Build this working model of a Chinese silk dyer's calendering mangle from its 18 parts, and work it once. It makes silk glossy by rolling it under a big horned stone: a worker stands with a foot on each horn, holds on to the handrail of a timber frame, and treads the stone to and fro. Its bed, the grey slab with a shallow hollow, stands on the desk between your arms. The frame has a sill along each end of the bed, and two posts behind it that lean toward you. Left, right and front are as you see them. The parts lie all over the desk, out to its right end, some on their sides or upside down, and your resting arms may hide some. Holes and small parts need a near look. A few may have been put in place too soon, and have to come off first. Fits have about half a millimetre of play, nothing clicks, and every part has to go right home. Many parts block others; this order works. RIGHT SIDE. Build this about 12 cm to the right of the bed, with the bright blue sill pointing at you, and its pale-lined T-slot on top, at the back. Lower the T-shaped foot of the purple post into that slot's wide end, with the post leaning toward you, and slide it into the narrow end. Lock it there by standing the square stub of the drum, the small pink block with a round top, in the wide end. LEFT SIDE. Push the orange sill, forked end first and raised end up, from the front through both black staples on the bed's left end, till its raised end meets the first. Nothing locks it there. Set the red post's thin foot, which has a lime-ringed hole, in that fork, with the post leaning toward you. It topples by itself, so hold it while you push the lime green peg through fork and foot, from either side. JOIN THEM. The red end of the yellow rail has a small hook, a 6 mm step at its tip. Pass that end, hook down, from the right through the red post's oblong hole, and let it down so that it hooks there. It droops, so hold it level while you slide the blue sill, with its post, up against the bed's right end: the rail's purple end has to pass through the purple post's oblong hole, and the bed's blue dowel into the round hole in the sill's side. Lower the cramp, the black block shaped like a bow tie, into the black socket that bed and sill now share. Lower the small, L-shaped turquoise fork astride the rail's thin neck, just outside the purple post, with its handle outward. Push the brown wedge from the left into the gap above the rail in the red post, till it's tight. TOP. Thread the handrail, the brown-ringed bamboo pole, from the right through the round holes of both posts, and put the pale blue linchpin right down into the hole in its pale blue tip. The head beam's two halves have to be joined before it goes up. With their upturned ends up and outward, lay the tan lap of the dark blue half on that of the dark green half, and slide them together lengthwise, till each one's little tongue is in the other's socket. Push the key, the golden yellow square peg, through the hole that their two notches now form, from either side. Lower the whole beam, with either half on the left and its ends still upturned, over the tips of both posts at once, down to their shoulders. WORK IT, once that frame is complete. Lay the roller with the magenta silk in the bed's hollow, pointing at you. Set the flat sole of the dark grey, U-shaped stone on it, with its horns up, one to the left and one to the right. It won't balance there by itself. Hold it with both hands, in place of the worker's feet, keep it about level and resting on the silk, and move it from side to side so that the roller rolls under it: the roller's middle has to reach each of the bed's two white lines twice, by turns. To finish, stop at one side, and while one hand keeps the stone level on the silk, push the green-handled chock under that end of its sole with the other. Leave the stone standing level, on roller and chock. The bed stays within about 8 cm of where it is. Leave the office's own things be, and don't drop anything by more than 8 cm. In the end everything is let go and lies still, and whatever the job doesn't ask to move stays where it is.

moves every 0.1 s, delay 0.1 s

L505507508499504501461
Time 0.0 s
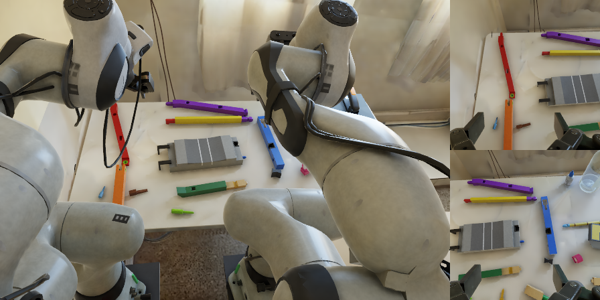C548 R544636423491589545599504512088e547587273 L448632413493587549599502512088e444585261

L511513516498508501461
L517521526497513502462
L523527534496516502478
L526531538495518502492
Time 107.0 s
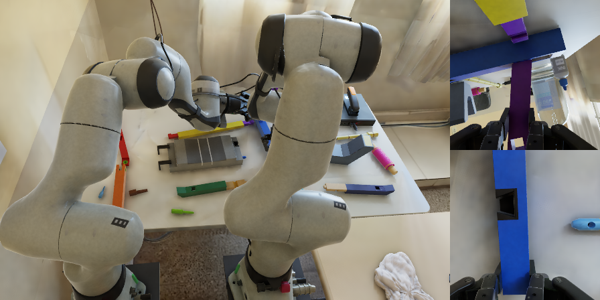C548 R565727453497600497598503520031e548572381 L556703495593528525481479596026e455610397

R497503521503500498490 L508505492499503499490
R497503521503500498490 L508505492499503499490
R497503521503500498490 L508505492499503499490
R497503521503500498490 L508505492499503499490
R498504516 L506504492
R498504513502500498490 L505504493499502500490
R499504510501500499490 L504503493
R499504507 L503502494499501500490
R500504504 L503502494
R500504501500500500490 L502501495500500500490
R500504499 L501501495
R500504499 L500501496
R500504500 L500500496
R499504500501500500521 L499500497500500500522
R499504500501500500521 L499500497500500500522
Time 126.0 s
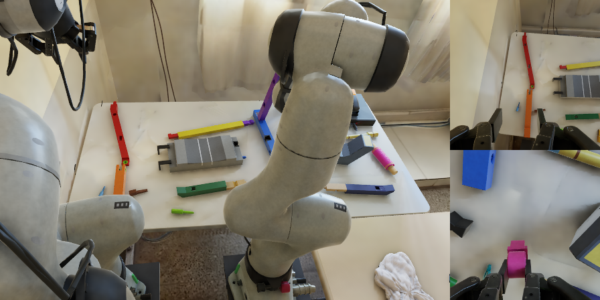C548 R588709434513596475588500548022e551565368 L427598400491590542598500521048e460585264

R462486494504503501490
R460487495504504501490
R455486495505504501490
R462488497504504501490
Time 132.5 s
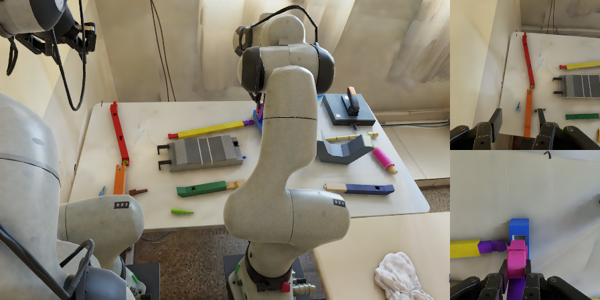C548 R554712503505597474597501523022e544603408 L427598400491590542598500521048e460585264

R499496503
R498496501
R499497499
R499499498
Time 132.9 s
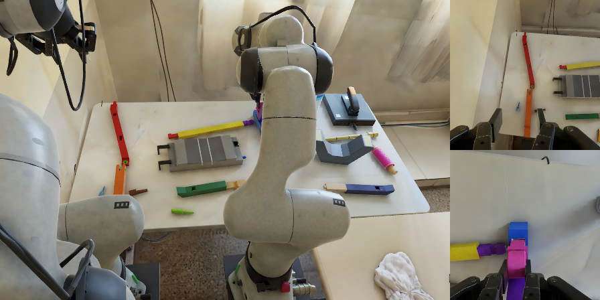C548 R553711505506597476597500524022e543603409 L427598400491590542598500521048e460585264

R500500497
R500500497
hold
hold
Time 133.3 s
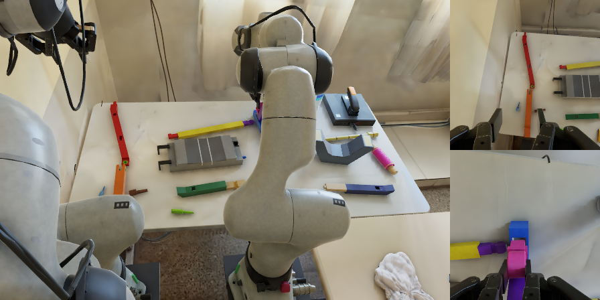C548 R553711504506597475597500524022e543603409 L427598400491590542598500521048e460585264

hold
hold
R500502500500502499490
R499505500499503498490
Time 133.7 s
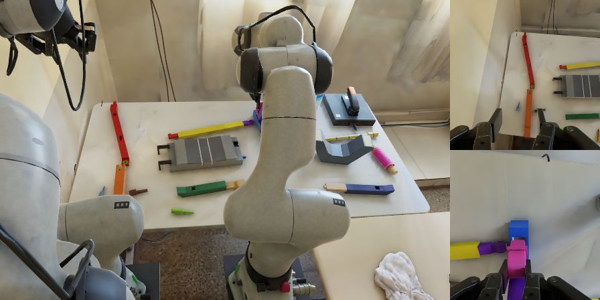C548 R553711504506597475597500523022e543603409 L427598400491590542598500521048e460585264

R499507500
R500508501
R500506502
R501503502
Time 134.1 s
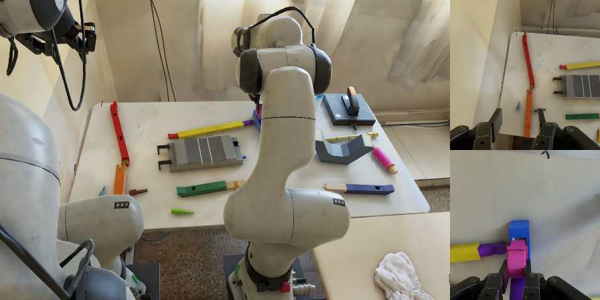C548 R553712503506596473598499520022e543604409 L427598400491590542598500521048e460585264

R501502502
R501502502
R501502502
R501502501
hold
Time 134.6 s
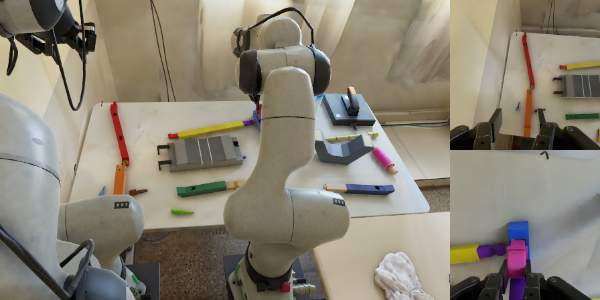C548 R553713504507596473598499520022e543605409 L427598400491590542598500521048e460585264

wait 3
R500500500
R500501500
R500503500
R500506500
R500509500
R500511500
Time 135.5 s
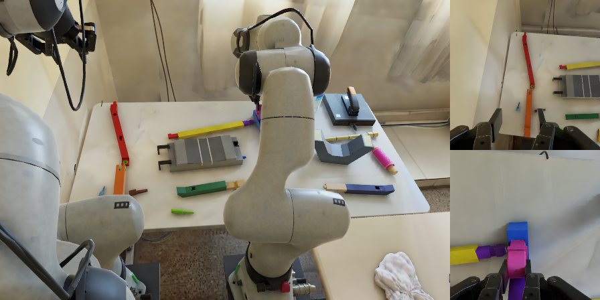C548 R553714504507596473598499520022e543606410 L427598400491590542598500521048e460585264

R500509501
R501509501
R501510501
R501509501
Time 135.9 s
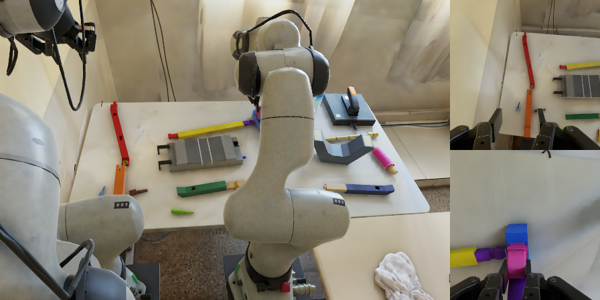C548 R553716504507596473598499521022e542606410 L427598400491590542598500521048e460585264

R501508501
R501507501
R501506501
R501506501
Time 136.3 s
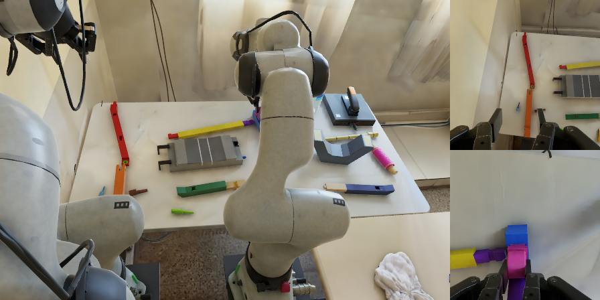C548 R553716504507596473598499521022e542607410 L427598400491590542598500521048e460585264

R501506501
R501506501
R501506501
R501506501
R501503501
R500501500
R500501500501500500521
R500501500501500500521
R500501500501500500521
R500501499500500500512
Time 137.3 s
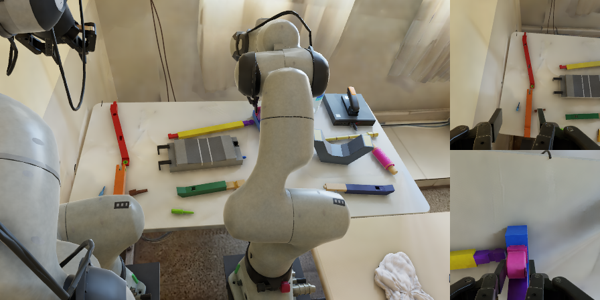C548 R553717504507596473598499521037e542607410 L427598400491590542598500521048e460585264

hold
R500497499
R500497499
R500497499
R500497499
R500497499
R500497499
R500497499
R500497499
R500497499
R500497499
R500498499
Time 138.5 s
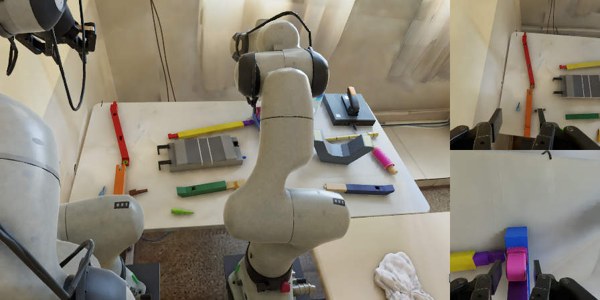C548 R553717504507596474598498521043e542607410 L427598400491590542598500521048e460585264

R500499498
R500499498
R500500498
R501500498
R501500498
R501500498
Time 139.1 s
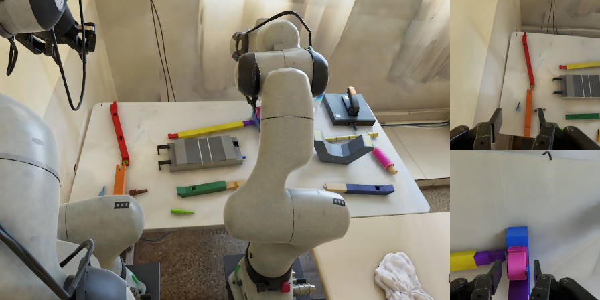C548 R553717504507596474598499521043e542607410 L427598400491590542598500521048e460585264

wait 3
R500494500
R500489502
R498476505
R497465509
R484466503500495499508
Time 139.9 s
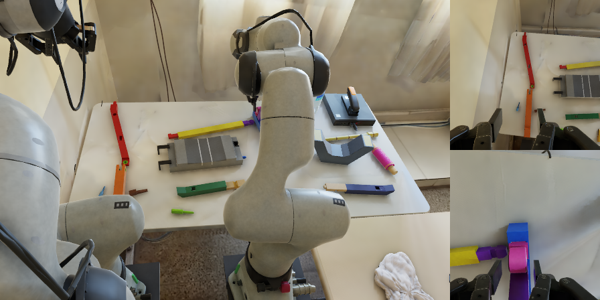C548 R552713504507596473598499520043e542606410 L427598400491590542598500521048e460585264

R473473496500490499508
R464483488499486499508
R460491480498483499500
R459494474498481499500
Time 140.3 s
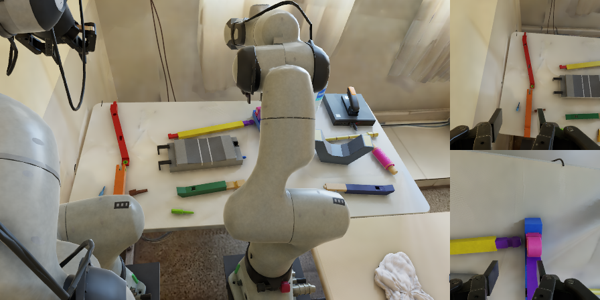C548 R545704503508596473596499527051e540601407 L427598400491590542598500521048e460585264

R466496476499483499500
R469497474500483499500
R471497473500482499500
R471497470500482499500
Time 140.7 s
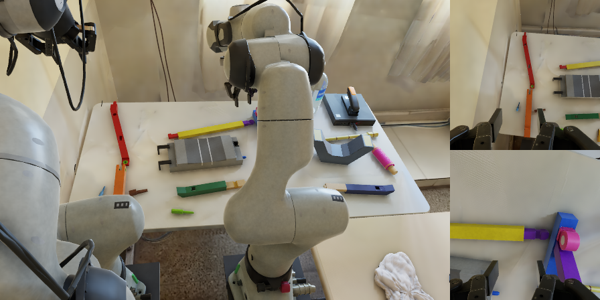C548 R532703495514595472592499540051e535595403 L427598400491590542598500521048e460585264

R479498477500486500500
R481499474500486500500
R483500471501486500500
R481501466501485499500
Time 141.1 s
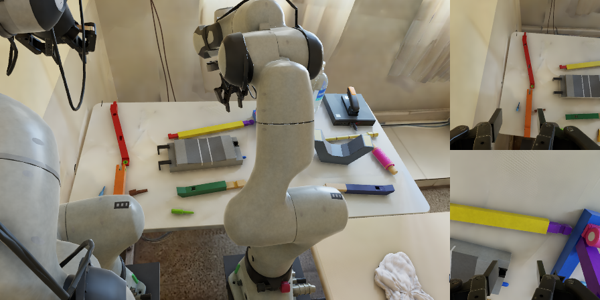C548 R524702487518594472586499551051e531588398 L427598400491590542598500521048e460585264

R485500473501488500500
R486500469501488499500
R488500467502488499500
R488502462502488499500
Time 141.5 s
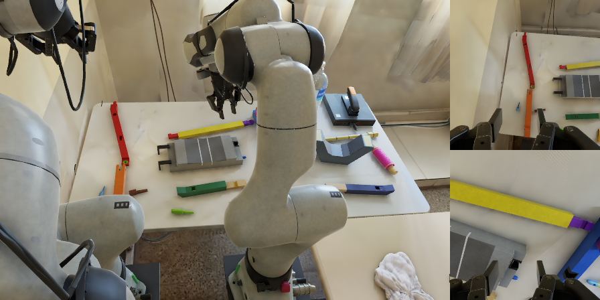C548 R518702477522594473580498560051e530582392 L427598400491590542598500521048e460585264

R491501470502490500500
R490501469501490500500
R490500467502490499500
R488501463502489499500
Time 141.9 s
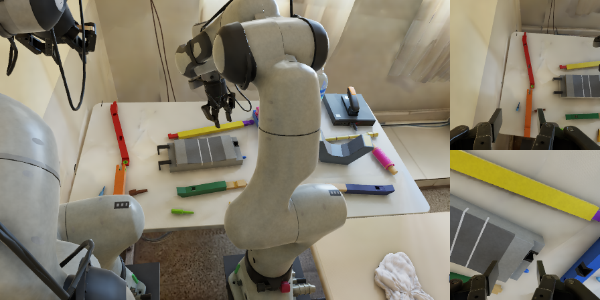C548 R514703466526593475574497567051e529577386 L427598400491590542598500521048e460585264

R490501472502491500500
R489500470502492499500
R488500469502492499500
R486501464502491499500
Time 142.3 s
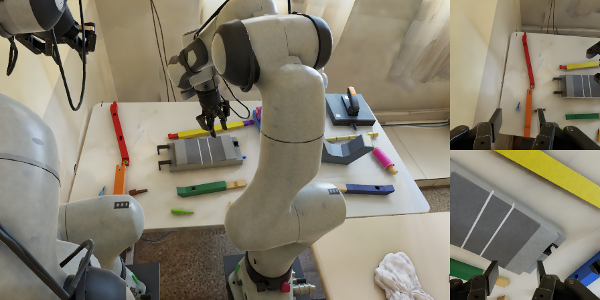C548 R511704455530593476568497573051e528572379 L427598400491590542598500521048e460585264

R488500473502493499500
R487500472503493499500
R486500471503492499500
R484502466502491499500
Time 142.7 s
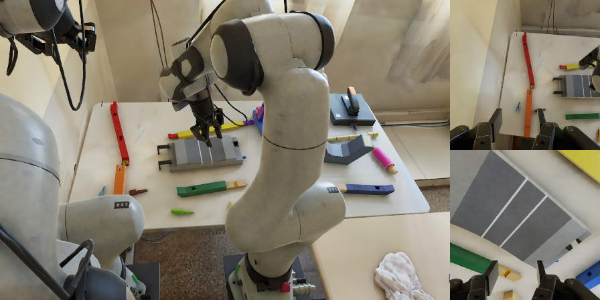C548 R506704444534592478562496579051e527569374 L427598400491590542598500521048e460585264

R487501474502493500500
R485501473502492500500
R483502473502491500500
R480503468502489500500
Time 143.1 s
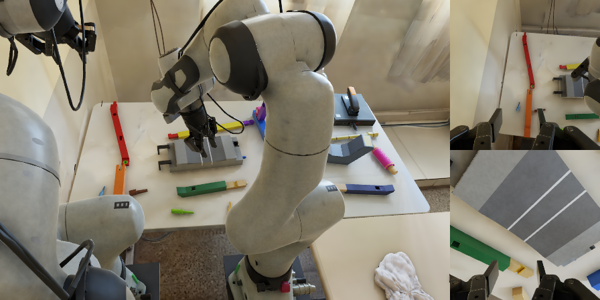C548 R502706433537591480555496584051e526567369 L427598400491590542598500521048e460585264

R483502476502492500500
R482502475502491500500
R481502474502490501500
R478504470501489501500
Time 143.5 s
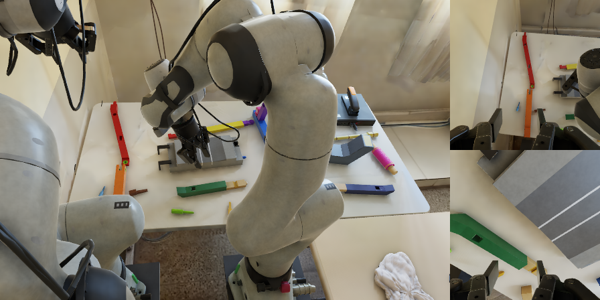C548 R497707423541590483546496588051e525565365 L427598400491590542598500521048e460585264

R481503478502491501500
R480503477502491501500
R478504476501490501500
R474506471500488501500
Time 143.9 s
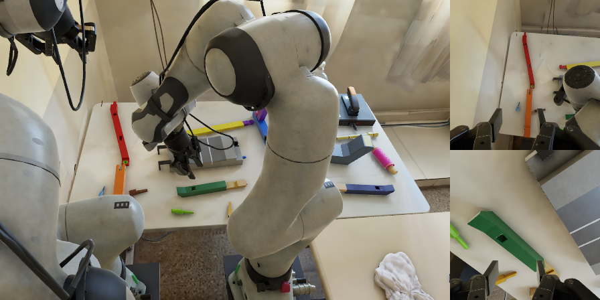C548 R492709413543589486537497593051e523565362 L427598400491590542598500521048e460585264

R478504479501490501500
R476505477501490501500
R475506476501489501500
R473507474500489501500
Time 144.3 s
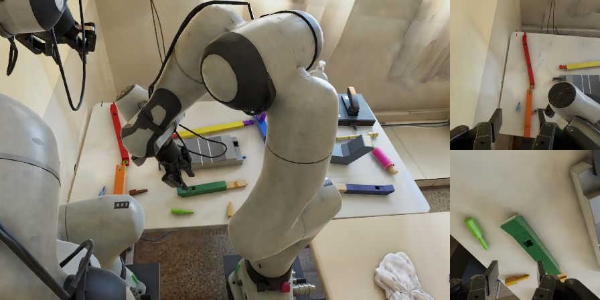C548 R487711403546588489527498596051e521564360 L427598400491590542598500521048e460585264

R476506479500491501500
R478507482500492501500
R480507485500493501500
R481508487499493501500
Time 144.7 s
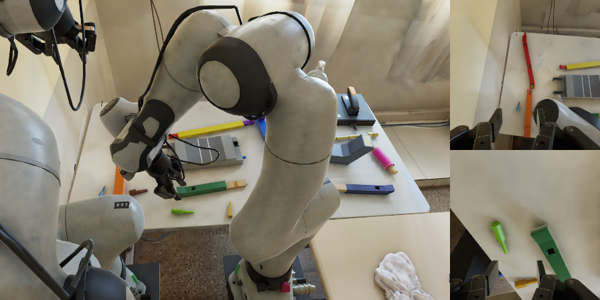C548 R482712395548588493517499599051e519564358 L427598400491590542598500521048e460585264

R481508489499494501500
R482508491499495501500
R484509494499496500500
R485509495
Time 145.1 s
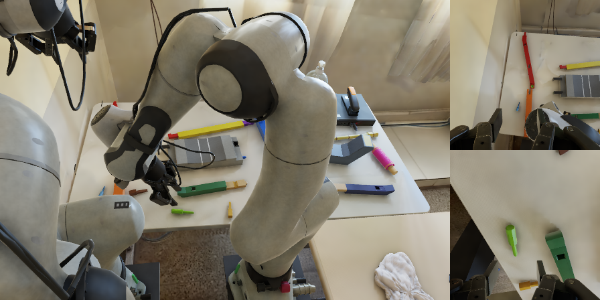C548 R479712391549587496511499599051e518564356 L427598400491590542598500521048e460585264

R486510495499498500500
R485509495499498500500
R485509495
R486508497499498500500
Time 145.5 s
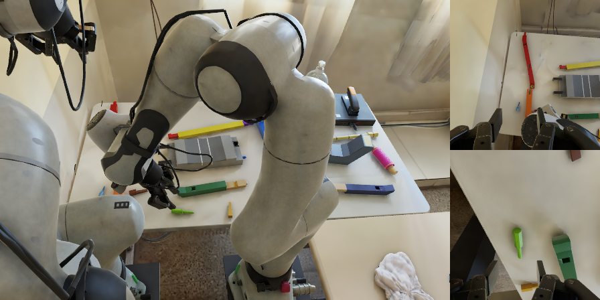C548 R477713388549587497508499600051e517565356 L427598400491590542598500521048e460585264

R487508500
R488507502
R489507503
R489507503
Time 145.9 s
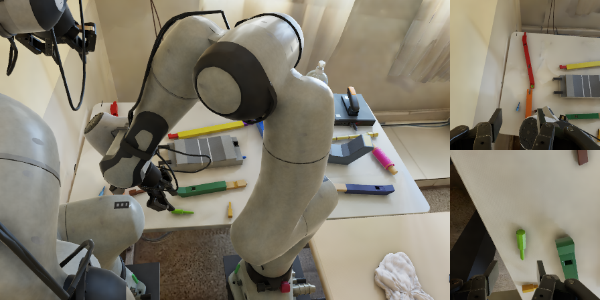C548 R477713387549587497506500600051e517565356 L427598400491590542598500521048e460585264

R489507503
R489506503
R491505503
R495503503
R498501502
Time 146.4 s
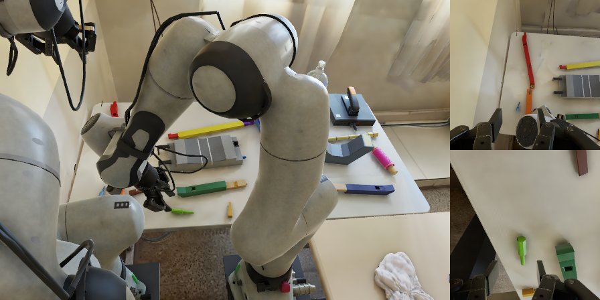C548 R474715387549587497506500600051e515566358 L427598400491590542598500521048e460585264

R501499501
R502498500
R502498500
R502498500
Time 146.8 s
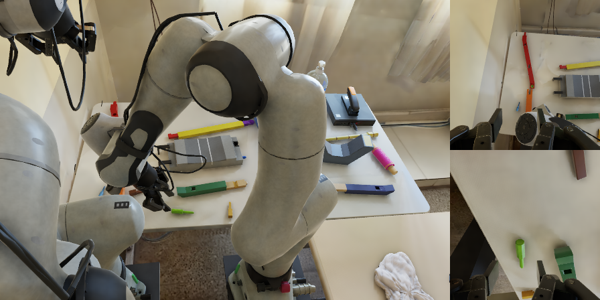C548 R474715388549587496506501600051e514567359 L427598400491590542598500521048e460585264

R502498500
R502498500
R502498500
R502498500
R502498500
R502498500
R502498500
R502498499
R502498499
R501498499
R501497500
R501498500
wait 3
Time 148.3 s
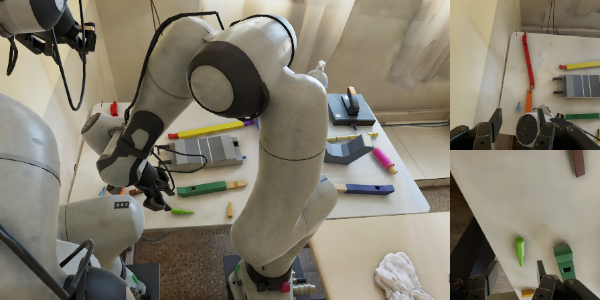C548 R474715388549587497506500600051e515566358 L427598400491590542598500521048e460585264

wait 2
R504510499
R509518499500500501500
R511523499
R509523500501500502500
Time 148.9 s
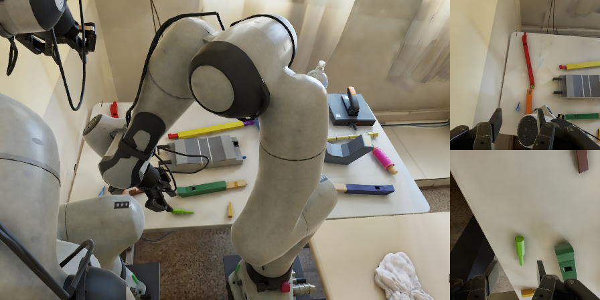C548 R476716388549587497506500600051e515566358 L427598400491590542598500521048e460585264

R506522500
R504522500
R502521500
R501521500
